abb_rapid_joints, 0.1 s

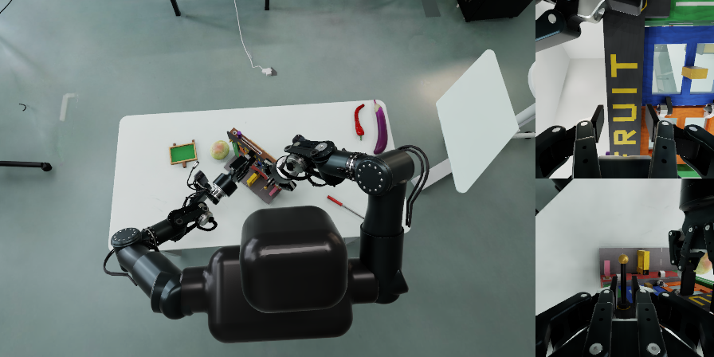R joints 128 -7 -43 91 61 1 -33, 334 -13 211, 9 27 -96, 68 69 26, 19. L joints -34 30 -15 -88 33 10 -30, 425 49 214, 71 -71 0, 1 1 -100, 50. Camera 9 17 1214, 31 -1 -95, -7 -100 -1
T_ROB_R: MoveAbsJ [127.7,-6.9,-42.8,90.7,61.2,0.7,-32.7], vmax, fine, tool0;
T_ROB_R: g_MoveTo 19.2;
T_ROB_L: MoveAbsJ [-33.6,30.4,-15.1,-88.5,33.2,9.5,-29.6], vmax, fine, tool0;
T_ROB_L: g_MoveTo 49.9;

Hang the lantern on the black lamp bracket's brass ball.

T_ROB_R: MoveAbsJ [131.7,-10.4,-42.5,92.6,61.3,2.0,-36.2], vmax, fine, tool0;
T_ROB_R: g_MoveTo 19.3;
T_ROB_L: MoveAbsJ [-30.9,35.9,-14.5,-93.0,34.0,9.8,-31.3], vmax, fine, tool0;
T_ROB_L: g_MoveTo 51.0;
